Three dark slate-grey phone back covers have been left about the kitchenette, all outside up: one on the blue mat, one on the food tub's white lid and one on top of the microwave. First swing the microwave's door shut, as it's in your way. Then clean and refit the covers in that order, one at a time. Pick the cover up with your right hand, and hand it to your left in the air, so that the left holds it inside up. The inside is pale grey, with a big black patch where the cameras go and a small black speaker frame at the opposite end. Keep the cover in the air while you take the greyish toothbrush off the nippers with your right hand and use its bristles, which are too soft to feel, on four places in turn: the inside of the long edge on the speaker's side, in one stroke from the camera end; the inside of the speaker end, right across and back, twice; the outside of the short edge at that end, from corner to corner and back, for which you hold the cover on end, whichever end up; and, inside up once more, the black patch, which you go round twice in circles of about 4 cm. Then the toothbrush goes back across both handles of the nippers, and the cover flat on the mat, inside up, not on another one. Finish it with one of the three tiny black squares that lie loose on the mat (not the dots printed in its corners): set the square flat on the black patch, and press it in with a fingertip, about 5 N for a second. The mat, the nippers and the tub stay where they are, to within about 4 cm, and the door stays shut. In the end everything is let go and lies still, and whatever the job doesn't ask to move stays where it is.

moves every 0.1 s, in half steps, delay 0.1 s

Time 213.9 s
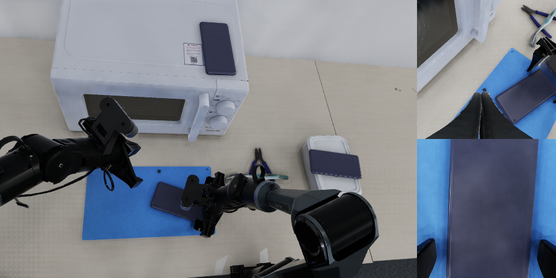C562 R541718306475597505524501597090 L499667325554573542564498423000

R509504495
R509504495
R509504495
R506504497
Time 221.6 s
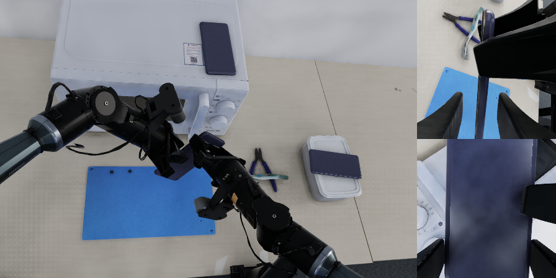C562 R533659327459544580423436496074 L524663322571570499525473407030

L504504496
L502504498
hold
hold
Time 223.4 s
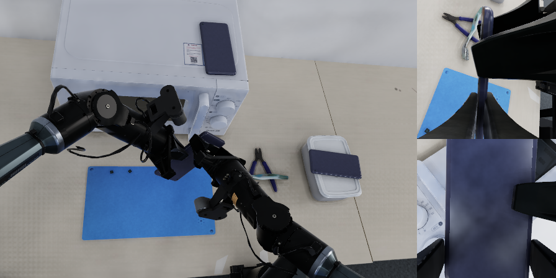C562 R533659327459544580423436496075 L524664322571570500525474407006

R514484477500502500513
R520480466500504500500
R534480461494510503500
R548482463485516505500
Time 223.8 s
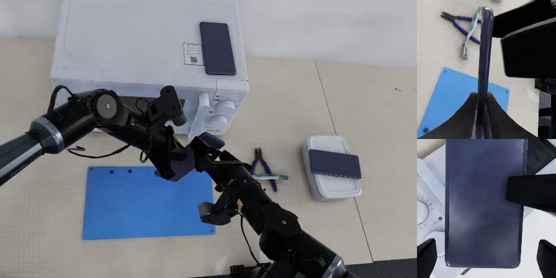C562 R535656323459543581424435497089 L524664321571570499525473407006

R557490474479522504500
R560496480474528503500
R561504494472532503500 L498500500510500501495
R560514502470534501500 L492502497518502502495
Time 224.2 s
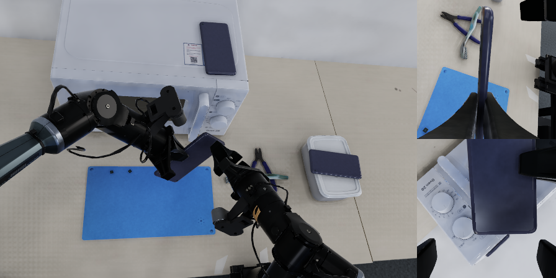C562 R544654319468548581427433511089 L524664321571570499525473407006

R559522510470536499500 L484504494532502505495
R557530516470536497500 L481502490543506508495
R554540520470536497500 L477500490549508509495
R552544521470536497500 L475498489553508509495
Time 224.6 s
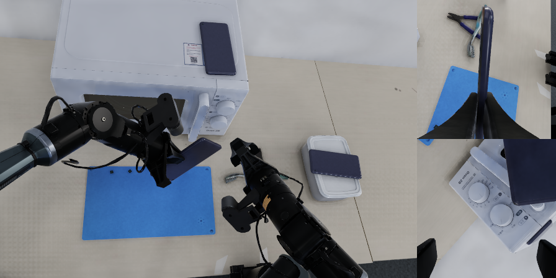C562 R556657321487563577433437540089 L522665320570571507524486404006

R550554519470532499500 L475500491553508509495
R546560519468530501500 L475498491555508510495
R541568516466526503500 L473498491555508510495
R535570516467524507500 L473496491555508510495
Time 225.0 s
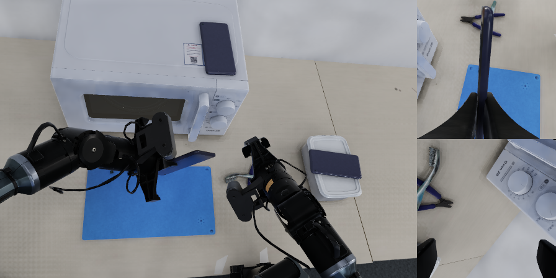C562 R565666323503576565444447564089 L518666317567571523520513403006

R533570513467522509500 L475496493555508510495
R533568513465520508500 L475494493556510508495
R535562514463518508500 L475494493556510508495
R535558516463520510500 L475492491556510508495
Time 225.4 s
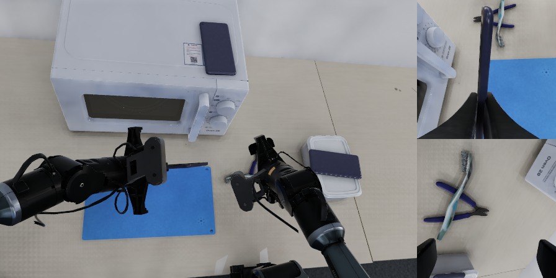C562 R571676324509587549455459579089 L514667315565567536514536408006

R539558514461520512500 L475490491556510506495
R539554512461522512500 L475490489556512506495
R537554512461522512500 L475488489556512506495
R535554514460522514500 L475486487556512506495
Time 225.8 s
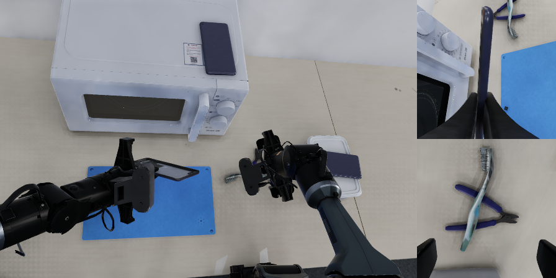C562 R578686327509596528468476592089 L510667313565558550507560420006

R530556517460522514500 L475484487556512506495
R526558517460520514500 L475486485556512504495
R519552514467518511500 L475484485556512502495
R515546510471516509500 L476482481556514504495
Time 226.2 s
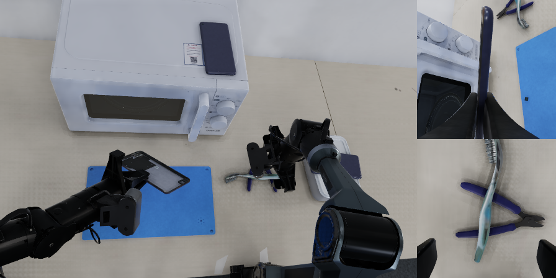C562 R584695331505600503483497598089 L505668311566544560499581442006

R506530505481510506500 L478480480556516504495
R502516500489506505500 L480480480554516503495
R498508498496502504500 L487480485540512500495
R498506496 L492484483534510501495
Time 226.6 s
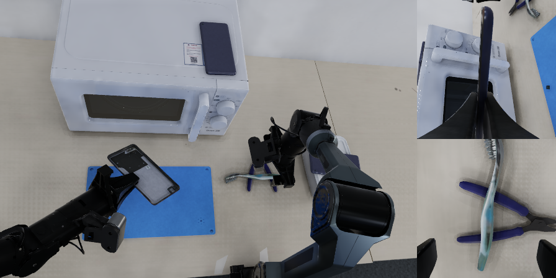C562 R586700332503600494487506599089 L500667308569530566493593465006

R496506496 L492490483530510501495
R496506498 L490494481530510503495
R498504498 L494494483526510503495
R498504496 L494494483524508502495
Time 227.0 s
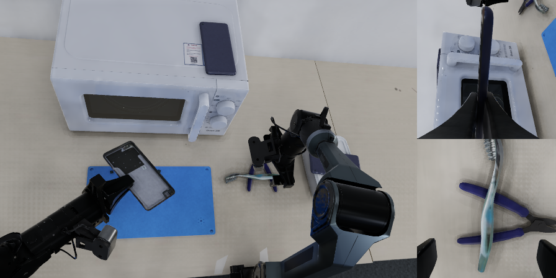C562 R586700332502600494488506599089 L498666307571521567491597479006

L492494483524508502495
L492494483522508504495
L497494486516508502495
L501496490510506501495
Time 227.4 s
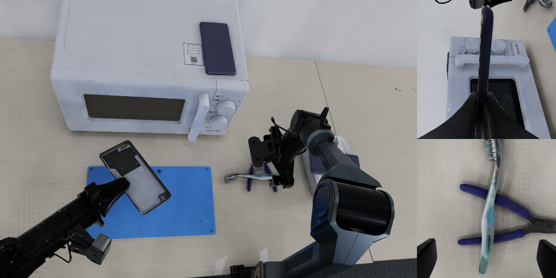C562 R586700332501600493488507599089 L496666305572515567489599489006

L503496492506504501495
L503498492
L501498492
L501498494
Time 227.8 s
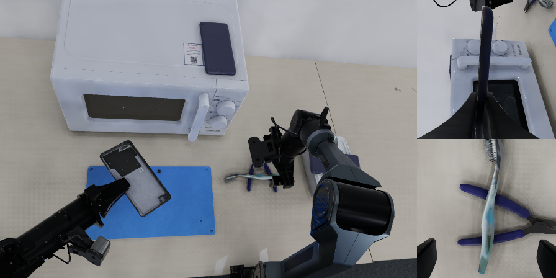C562 R586700332501600493488507599089 L496665305573514567488599491006

L503500494
L502500496
hold
hold
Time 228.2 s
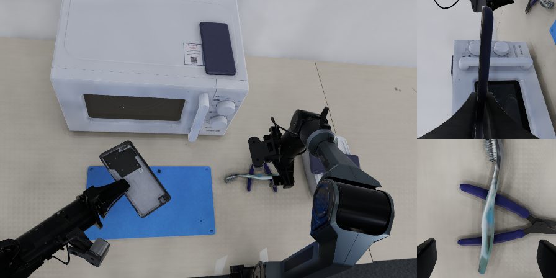C562 R586700332501600493488507599089 L496665304573513567489599493006

hold
hold
R502516500502500502460
R504532500506500503460
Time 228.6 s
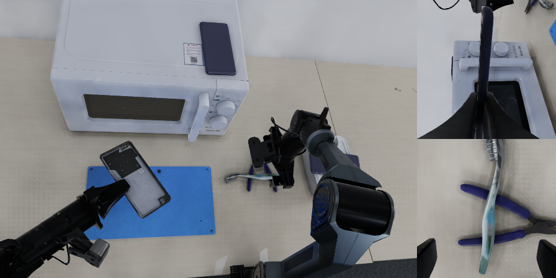C562 R586700331501600493488507599081 L496665304574513566488599493006

R506548503510500501460
R507554509512500499477
R507548513512500499490
R505540513510502499500
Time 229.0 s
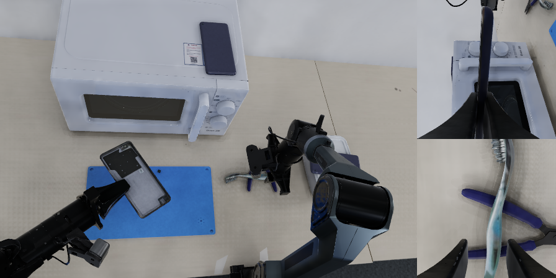C562 R586708330500600495488505599033 L496665304574513566488599493006

R505532511508502499500
R505528511508502501500
R505522511506500501500
R503518510506500499500
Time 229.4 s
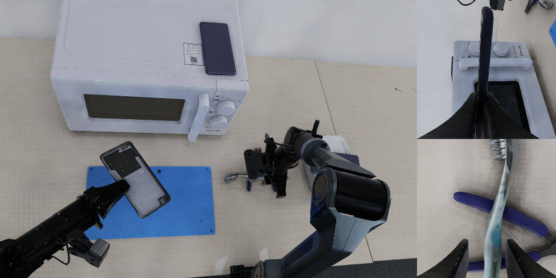C562 R586713330500600497488503599032 L496665304574513566488599493006

R503516508
R503518508
R501518508
R501512508
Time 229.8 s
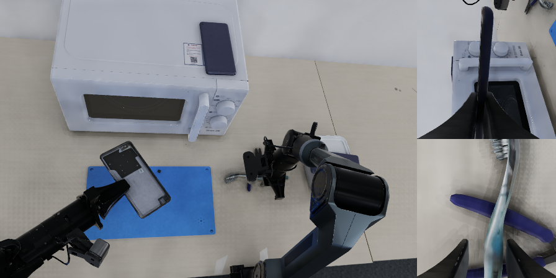C562 R587716330500600498488502599032 L496665304574513566488599493006

R501506508
R501504508
R501502508
R501502506
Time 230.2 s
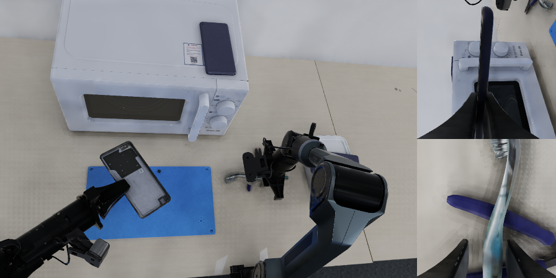C562 R587717330500600498488501599032 L496665304574513566488599493006

hold
hold
hold
hold
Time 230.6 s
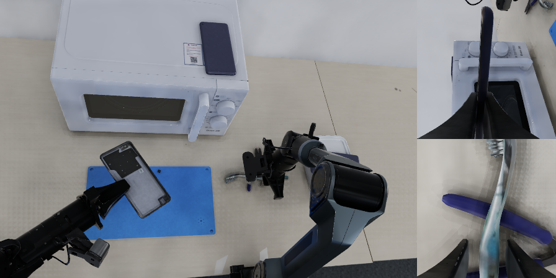C562 R587717331500600500488500599032 L496665304574513566488599493006

R500500500500500500468
R500500500500500500468
R500500500500500500484
R500500500500500500485
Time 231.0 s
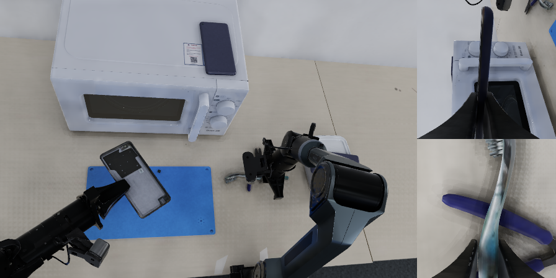C562 R587717331500600499488501599016 L496665304574513566488599493006

R500500500500500500485
R500498500
R500496500
R494476499
R490458501
R468430499506500499490
R448410495510500499490
R427398491516500498490
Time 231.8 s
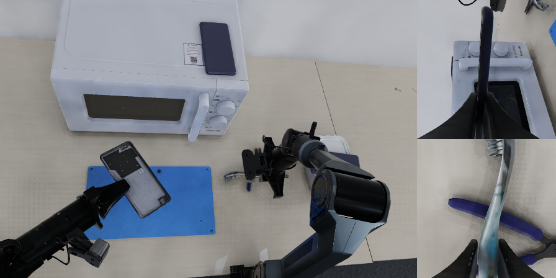C562 R584711331500600502489498599016 L496665304574513566488599493006

R413400481518500498490
R406404472522500500490
R405406470524500502490
R407406470525500507490
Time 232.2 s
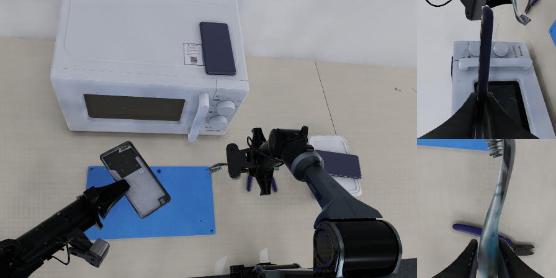C562 R571697330500599513488488599016 L496665304574513566488599493006

R407406468527498509490
R411402467529498511490
R413400465531496513490
R419396464532496517490
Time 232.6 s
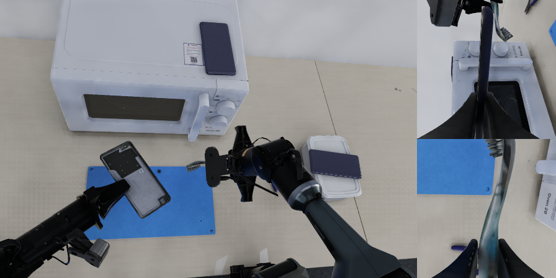C562 R552680323495595529487470595016 L496665304574513566488599493006

R421392468534494522490
R425402466532492521490
R429414467528488521490
R443438472520488516490
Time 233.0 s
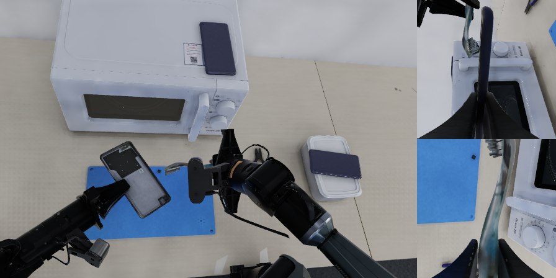C562 R538666317483588544486454587016 L496665304574513566488599493006

R456454479515490512490
R467466485511492509490
R473470489509494507490
R482472494507496507490
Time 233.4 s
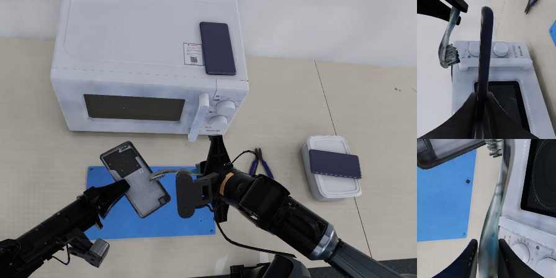C562 R531661312475584548482447583016 L496665304574513566488599493006

R484474496508498505490
R486476497508498505490
R484476496508496505490
R486478497508496505490
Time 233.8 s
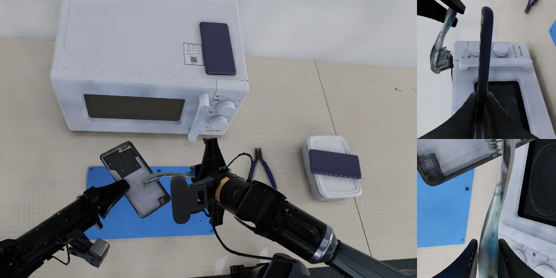C562 R528660311473583549481446582016 L496665304574513566488599493006

R484478496508496505490
R488478499506498505490
R494480501506500505490
R498480504506500505490
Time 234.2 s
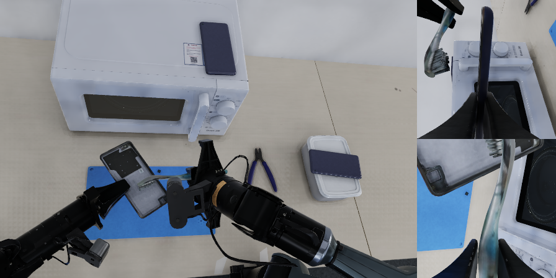C562 R526660309471582549480445581016 L496665304574513566488599493006

R497482506
R499482506
R499482506
R498484504
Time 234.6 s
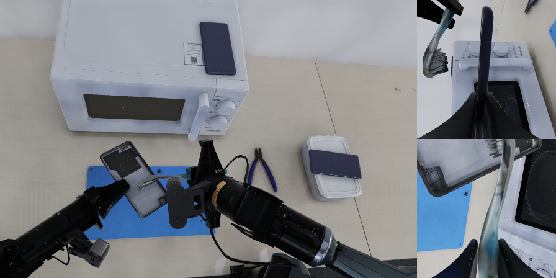C562 R526659310471582550480444580016 L496665304574513566488599493006

R498488504
R500494502
hold
hold
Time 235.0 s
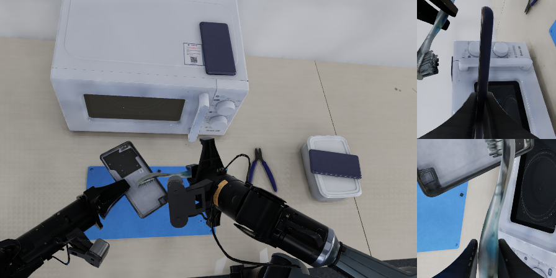C562 R526657310470580551481442579016 L496665304574513566488599493006

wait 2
R490506523502508502490
R479510546504516502490 L500498500
R470518559504518504490
R467524563501516506490
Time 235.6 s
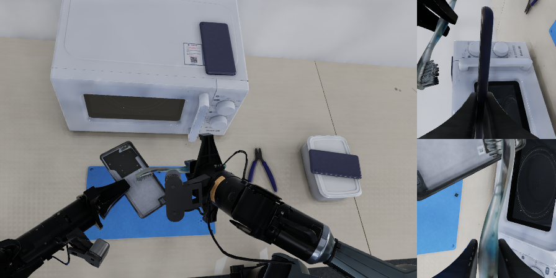C562 R524658314472580554485441579016 L496665304574513566488599493006

R468532561499512508490
R468536561497512510490
R468540557497510510490
R468542553497508508490
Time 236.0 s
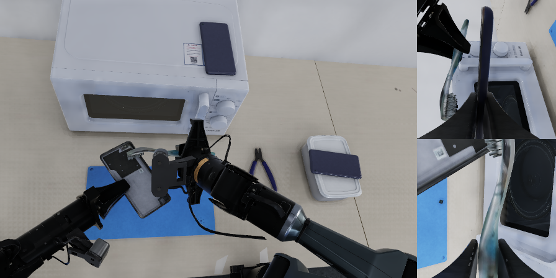C562 R520663324473579555494441581016 L496665304574513566488599493006

R476540538497506506490
R481538526
R493526511
R502518500
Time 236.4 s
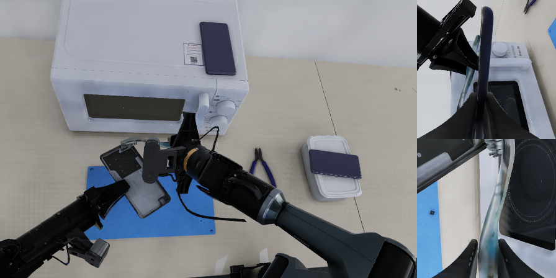C562 R516668329473578556498442581016 L496665304574514566488599492006

R520516478498498498490
R536514461498496496490
R546510446501494494490
R550508439501494494490
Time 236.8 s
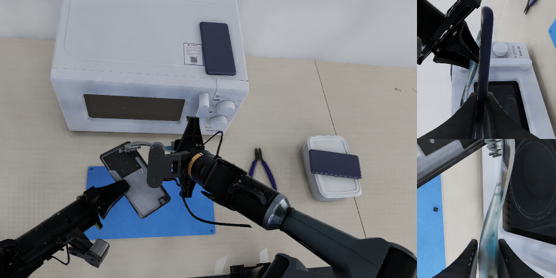C562 R519669327472578556498441581016 L496665304574514566488599493006

R555510437501492492490
R559512438499494492490
R559512438499492490490
R557514437499492490490
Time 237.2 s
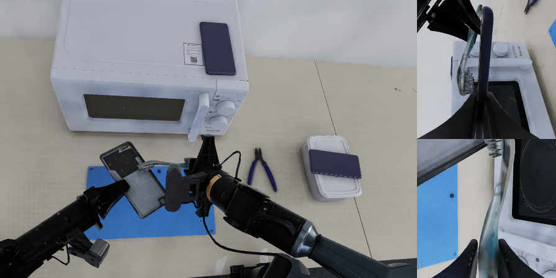C562 R527668317471577556494440580016 L496665304574514566488599493006

R552514441499490490490
R550514445499492492490
R540514460499494492490
R529516475497496492490
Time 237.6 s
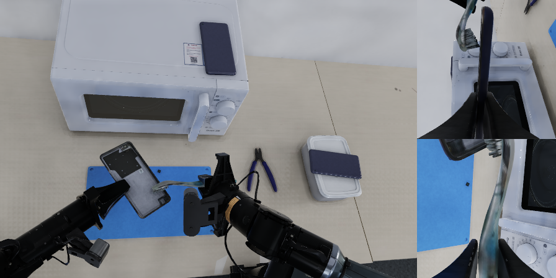C562 R534668308470577556489439578016 L496665304574514566488599493006

R506512482499494494490
R488510483499490494490
R466506476501482494490
R452502475502478496490
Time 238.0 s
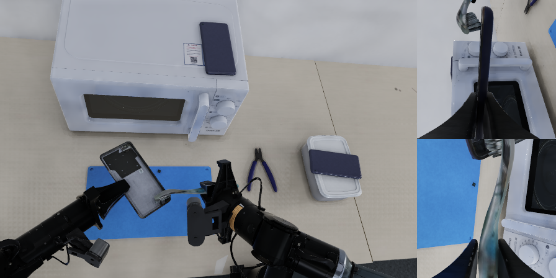C562 R534668305468577555484439577016 L496665304574514566488599493006

R448496477502478496490
R448496479502480496490
R463498484502488498490
R479502492500494498490
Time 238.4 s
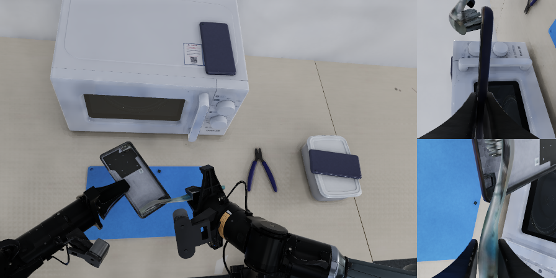C562 R526666301462577552475438574016 L496665304574514566488599493006

R504506502498502498490
R519510510498508498490
R541516516496514498490
R558522520494522495490
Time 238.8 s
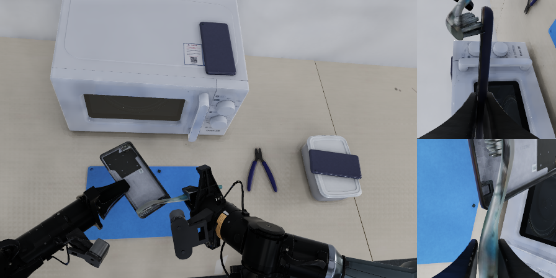C562 R526666302462576553476437574016 L496665304574514566488599493006

R562524518492522495490
R561524516492522495490
R543522508494514495490
R526520501494508495490
